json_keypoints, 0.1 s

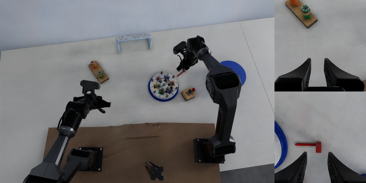R 437 -249 59, 0 -1 -100, 56 -83 1, 34. L 259 226 143, 44 -11 -89, -23 -97 0, 24. Camera -11 44 991, 33 -1 -95, -7 -100 -1
{"right": {"points": [436.7, -247.9, 179.4, 421.5, -226.8, 59.1, 451.9, -271.9, 59.7]}, "left": {"points": [205.8, 239.2, 250.0, 253.4, 204.7, 143.1, 263.6, 247.2, 142.9]}}

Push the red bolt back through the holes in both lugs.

{"right": {"points": [439.4, -249.7, 177.6, 425.0, -228.0, 57.5, 454.4, -272.4, 57.8]}, "left": {"points": [205.0, 240.4, 249.7, 251.1, 206.2, 142.1, 261.6, 248.6, 142.0]}}
